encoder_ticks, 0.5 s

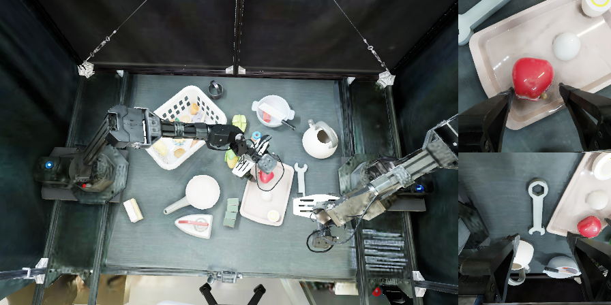R joints 32 -12 36 -15 75 -52, -76 -239 129, 30 0 -95, -1 100 0, 59. L joints 12 36 -6 141 -43 -106, 24 -96 24, -35 -46 -82, -80 60 0, 58. Camera -233 18 1056, 30 0 -95, 3 -100 1
2408,1917,2455,1872,2899,1452,59,2184,2460,1985,3647,1563,842,58

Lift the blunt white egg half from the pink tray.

2408,1917,2455,1872,2899,1452,59,2149,2318,2132,3536,1703,814,59
